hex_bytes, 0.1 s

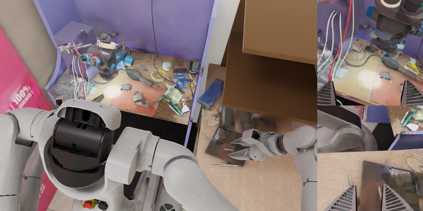R 320 890 422, -41 86 32, 36 -17 92, 45. L -327 847 670, 21 41 89, 95 -30 -9, 119. Camera 993, 0 80 59, 100 0 0

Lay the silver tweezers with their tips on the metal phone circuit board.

7DC7FF7E681B7E57CBA5580080080080080080001B
